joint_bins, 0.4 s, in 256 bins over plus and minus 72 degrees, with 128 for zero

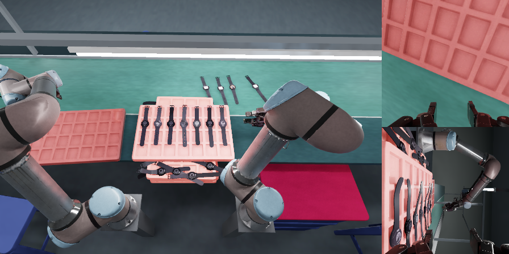R joints 42 -74 113 -43 -48 -88, 389 -269 232, 2 100 -5, -3 6 100, 56. L joints 124 -62 89 -126 -108 9, 548 728 153, 32 -17 -93, -36 89 -29, 46. Camera -178 -6 1056, 53 0 -85, 1 -100 1

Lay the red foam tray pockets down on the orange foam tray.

128 128 128 128 128 128 162 131 149 98 148 129 128 135
